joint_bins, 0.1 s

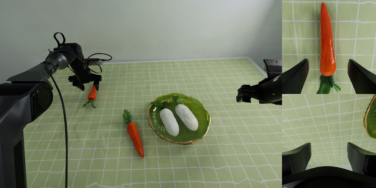R joints -11 77 -54 2 43 -2, 323 -343 168, 48 -7 -88, 14 99 0, 63. L joints -4 133 -118 -1 68 -1, 516 276 66, 19 0 -98, 0 -100 0, 65. Camera -2 16 535, 70 2 -71, -1 -100 -4

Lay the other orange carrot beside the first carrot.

128 128 128 128 128 128 160 124 120 139 126 128 152 164
